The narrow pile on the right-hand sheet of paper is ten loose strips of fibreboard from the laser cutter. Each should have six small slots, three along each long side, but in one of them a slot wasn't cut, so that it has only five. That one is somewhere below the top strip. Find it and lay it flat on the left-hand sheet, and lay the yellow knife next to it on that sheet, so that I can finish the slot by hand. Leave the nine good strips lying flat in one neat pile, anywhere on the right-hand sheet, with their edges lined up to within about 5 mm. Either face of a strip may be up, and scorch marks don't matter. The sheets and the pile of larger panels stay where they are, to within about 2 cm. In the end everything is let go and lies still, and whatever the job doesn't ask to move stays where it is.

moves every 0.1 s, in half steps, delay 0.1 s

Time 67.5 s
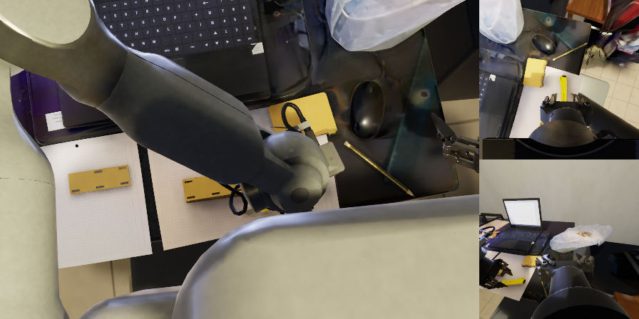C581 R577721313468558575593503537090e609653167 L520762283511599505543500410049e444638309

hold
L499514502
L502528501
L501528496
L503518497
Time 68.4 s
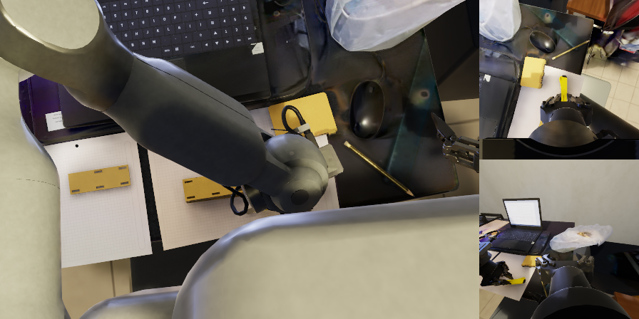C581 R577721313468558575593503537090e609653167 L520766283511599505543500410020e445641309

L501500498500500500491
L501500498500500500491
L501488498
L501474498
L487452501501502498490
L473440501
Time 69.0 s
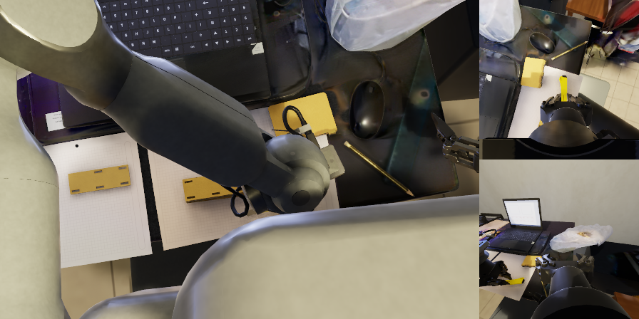C581 R577721313468558575593503537090e609653167 L519763282511599505543500410020e444639309

L451460497500504500490
L436484493500508500490
L424496490499508502490
L424496490499506502490
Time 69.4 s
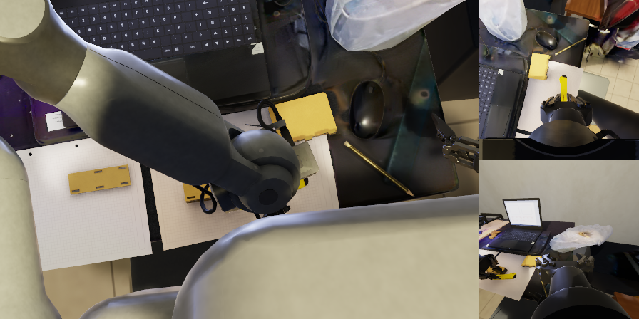C581 R577721313468558575593503537090e609653167 L509757282512599505539500408020e434632308

L426498491500506500490
L424500490500506500490e457456484
L453498492e489460495
L453496496499504502490
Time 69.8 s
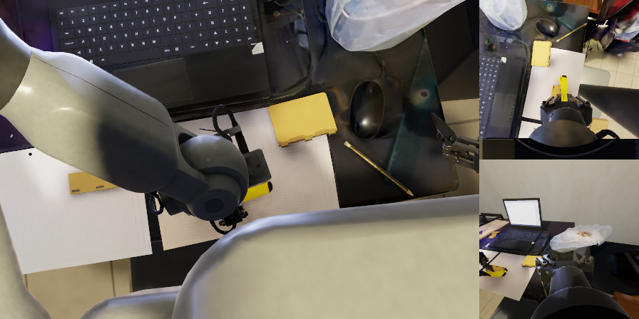C581 R577721313468558575593503537090e609653167 L495757280512599504535500406020e423626305

L441498495500506500490
L423500492499504502490
L454500494e492462492
L456498495500502500490e500456494
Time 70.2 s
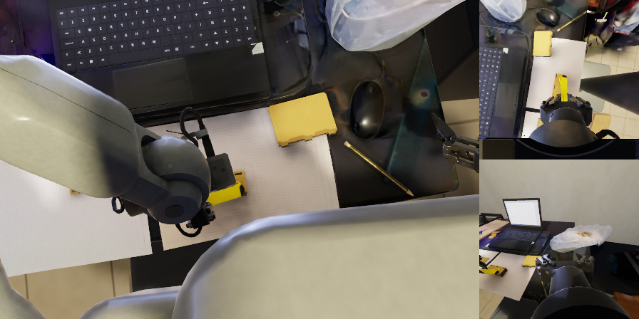C581 R577721313468558575593503537090e609653167 L484757279512599504532500405020e417620302

L439498496500508500490
L422498492499506502490
L453498496
L454498494500502500490e493470488
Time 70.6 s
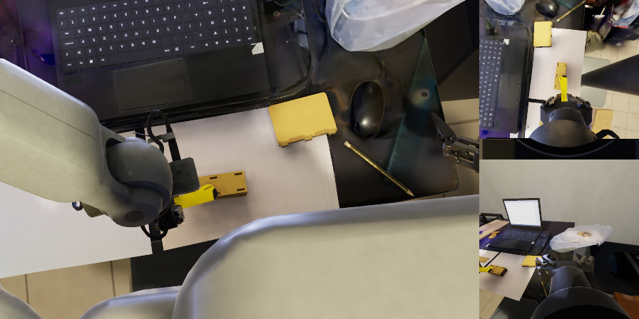C581 R577721313468558575593503537090e609653167 L472756278511599504528500404020e413613299

L441498495500506500490e488460482
L421498494499506502490
L455498497
L453500496
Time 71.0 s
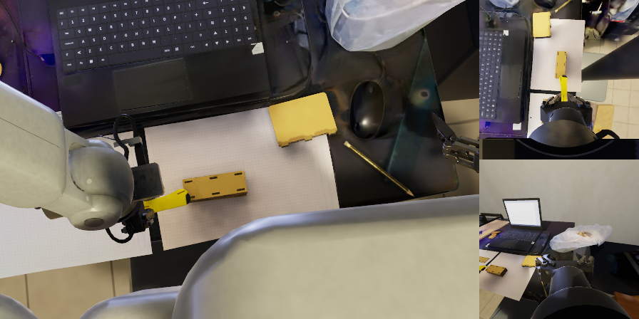C581 R577721313468558575593503537090e609653167 L461756277512599503524500403020e409607295

L441498495500504500490
L423498492499506502490
L455498497
L453506496
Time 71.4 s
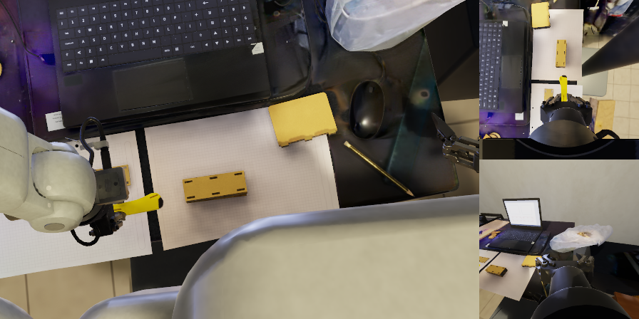C581 R577721313468558575593503537090e609653167 L450756276512599502521500402020e405603291

L449510497500504500490
L441512497
L454508500500502500490e475498479
L471516501e476512488
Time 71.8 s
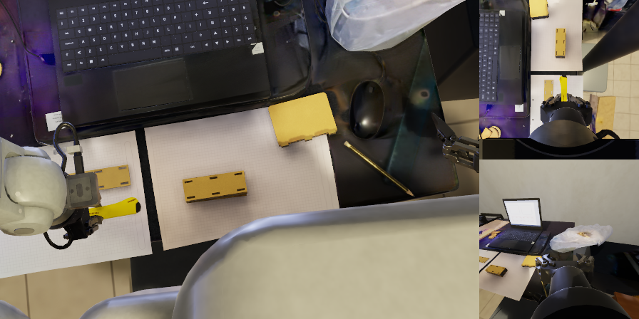C581 R577721313468558575593503537090e609653167 L441758274512599502518499402020e402602288

L484522504
L492522500
L495518503
L496516501
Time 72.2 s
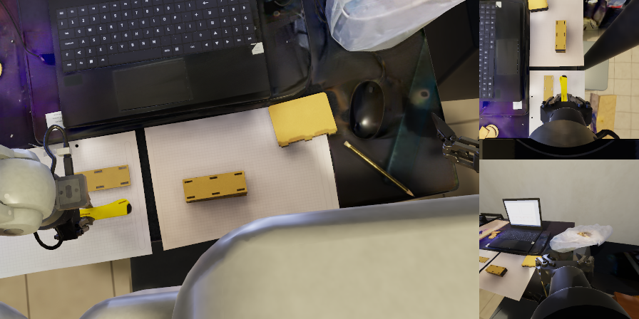C581 R577721313468558575593503537090e609653167 L437761274512599502518499402020e399604287

L498512501
L499512502
L501512502
L501512502
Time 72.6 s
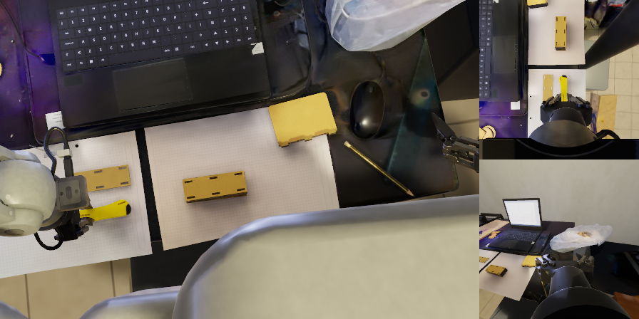C581 R577721313468558575593503537090e609653167 L437764274512599501518499402020e399607288

L499510502
L499506502
L501502502
hold
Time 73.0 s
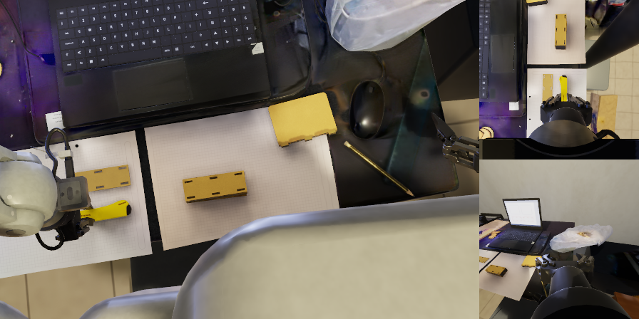C581 R577721313468558575593503537090e609653167 L437766274512599502518499402020e399609289

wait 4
L500500500500502500523
L500500500500502500523
L500484500500500500518
L500470500
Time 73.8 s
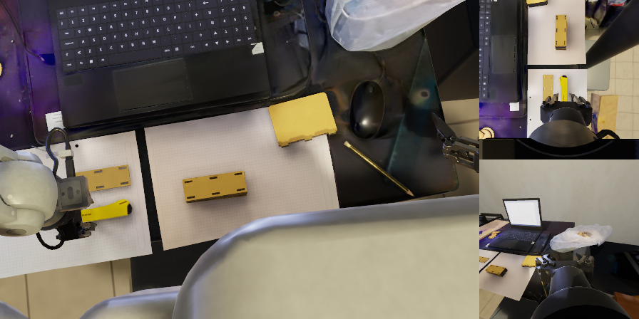C581 R577721313468558575593503537090e609653167 L437766275512599502518500402040e399608288

L494442500
L486422496
L478406498
L470402496e487394410
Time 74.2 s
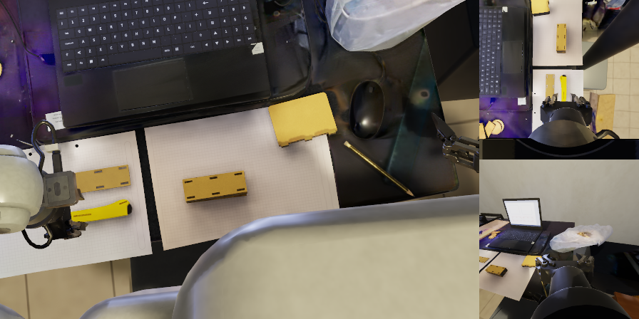C581 R577721313468558575593503537090e609653167 L435753274512599501518499402042e399596282

L480440499e484438436
L494482500
hold
hold
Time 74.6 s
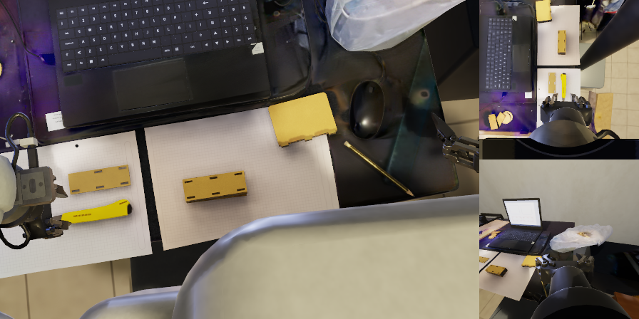C581 R577721313468558575593503537090e609653167 L432744274512599502518500402042e397584272

hold
hold
hold
hold
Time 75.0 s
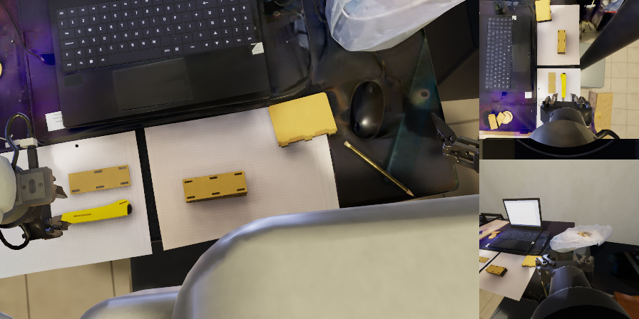C581 R577721313468558575593503537090e609653167 L432744274512599502518500402042e397584272

hold
hold
hold
hold
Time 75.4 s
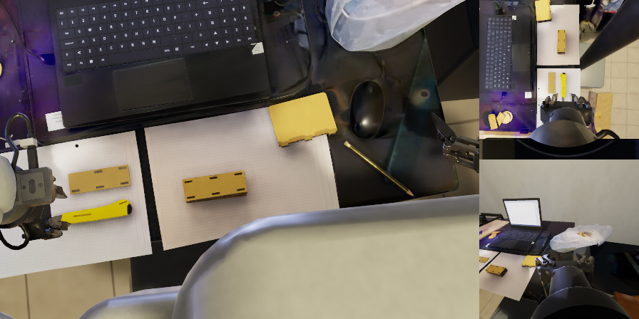C581 R577721313468558575593503537090e609653167 L432744274512599502518500402042e397584272

hold
hold
hold
hold
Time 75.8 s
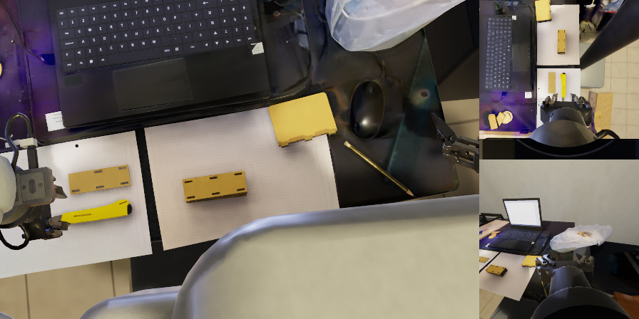C581 R577721313468558575593503537090e609653167 L432744274512599502518500402042e397584272

done
